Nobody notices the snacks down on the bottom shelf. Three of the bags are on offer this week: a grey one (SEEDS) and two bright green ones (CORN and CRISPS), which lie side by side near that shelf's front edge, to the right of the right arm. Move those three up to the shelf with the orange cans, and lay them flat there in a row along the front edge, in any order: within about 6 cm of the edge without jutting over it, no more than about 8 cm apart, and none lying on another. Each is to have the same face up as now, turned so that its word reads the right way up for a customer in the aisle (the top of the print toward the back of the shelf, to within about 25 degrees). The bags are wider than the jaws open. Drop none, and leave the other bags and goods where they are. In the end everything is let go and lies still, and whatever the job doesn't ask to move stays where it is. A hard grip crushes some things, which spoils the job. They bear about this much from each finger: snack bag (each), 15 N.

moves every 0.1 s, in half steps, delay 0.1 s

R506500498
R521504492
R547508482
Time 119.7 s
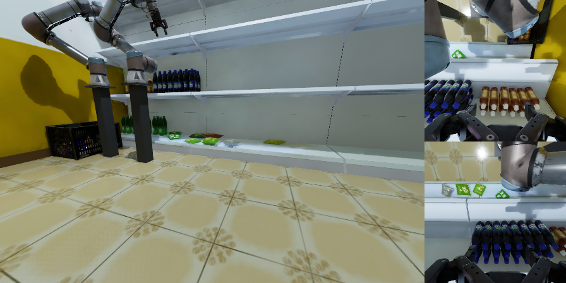C513 R394359623516588545407499536087 L267359671515588544406499535087

R579514470
R610524457
R639536444
R666550431498500501500
R688570421
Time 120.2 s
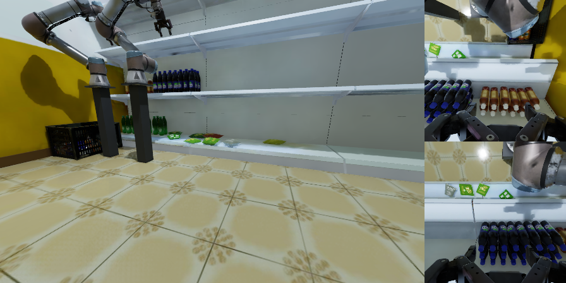C513 R407361618516588545407499536087 L267359671515588544406499535087

R706590412
R719614405496500501500
R669596426
R670616423
R670638419
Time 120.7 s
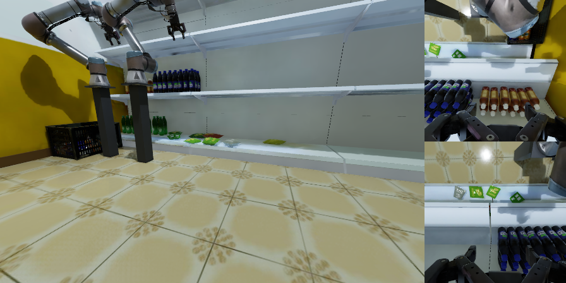C513 R436374605516588544407499536087 L267359671515588544406499535087

R680670411
R642642428
R641664426497498499500
R633684427
R633716422
